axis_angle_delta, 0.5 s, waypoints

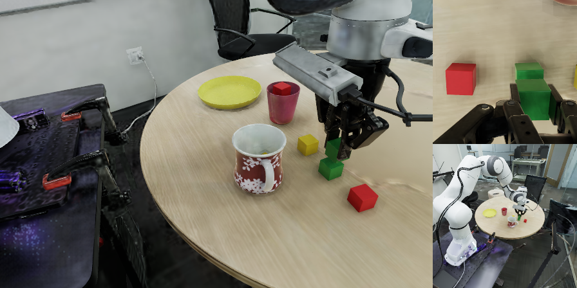R 596 -204 66, 0 0 -100, 0 100 0, 30. Camera 306 -496 375, 20 77 -61, 95 -31 -9

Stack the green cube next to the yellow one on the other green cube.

position: 0.0 0.1 -1.3; rotation: 0.36 -0.80 0.47 0.1; gripper: 0.0
